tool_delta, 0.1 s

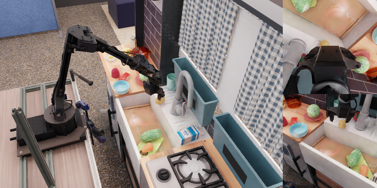R 53 682 746, 13 95 29, -79 -8 61, 49. Camera 742, 0 68 74, 100 0 0

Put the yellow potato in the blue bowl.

R498482507502495511501
